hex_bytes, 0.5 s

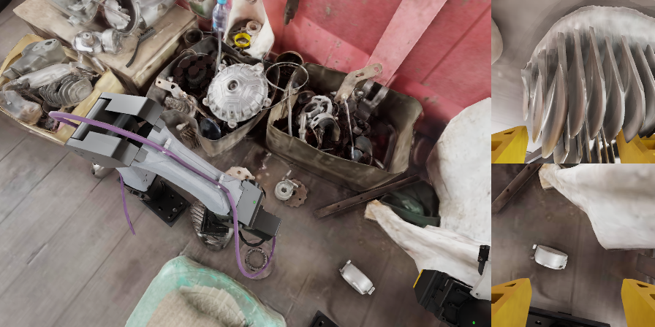R 337 506 -20, 19 90 39, 90 0 -44, 56. L -89 702 154, -34 93 16, -16 11 -98, 59. Camera 772, 0 92 39, 100 0 0

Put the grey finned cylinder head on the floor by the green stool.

8178117FE7F480E7FB6238017988038087F87F93AD
